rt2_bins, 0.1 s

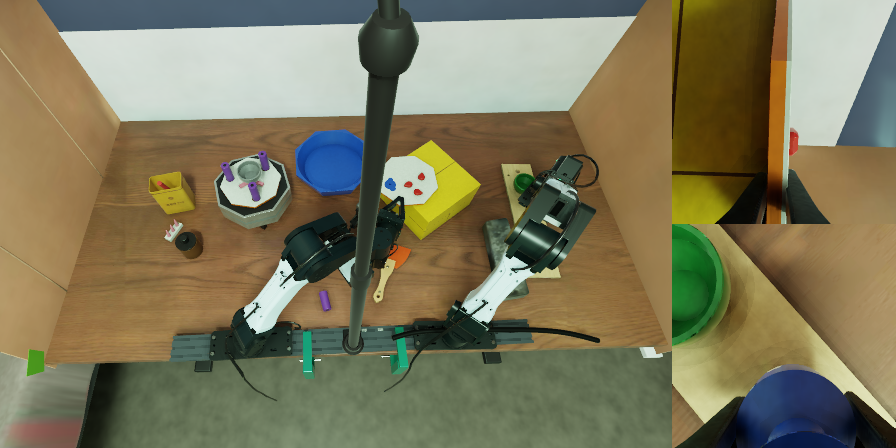R 344 -548 57, 34 -32 -89, -72 -69 -2, 44. L 340 -140 114, 90 -44 0, 0 1 100, 8. Camera -189 46 992, 47 -1 -88, -4 -100 0

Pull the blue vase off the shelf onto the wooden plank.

0 128 128 127 128 128 128 182 128 128 128 128 128 128 255
